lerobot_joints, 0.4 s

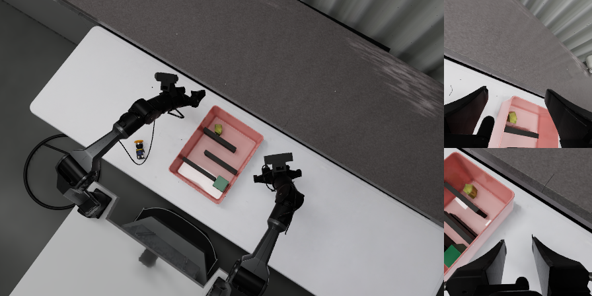R joints 4 111 -96 22 55 -44, 474 -193 171, 40 34 -85, 66 -75 1, 38. L joints -12 107 -91 -4 27 -38, 525 184 239, 77 -18 -61, 19 -85 49, 85. Camera 251 -132 1303, 15 11 -98, 56 -83 0
{"right_j1.pos": 4.1, "right_j2.pos": 110.9, "right_j3.pos": -96.3, "right_j4.pos": 22.0, "right_j5.pos": 55.5, "right_j6.pos": -43.7, "right_grip.pos": 38, "left_j1.pos": -12.2, "left_j2.pos": 106.7, "left_j3.pos": -90.8, "left_j4.pos": -4.3, "left_j5.pos": 26.7, "left_j6.pos": -38.2, "left_grip.pos": 85}

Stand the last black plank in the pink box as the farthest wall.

{"done": true}
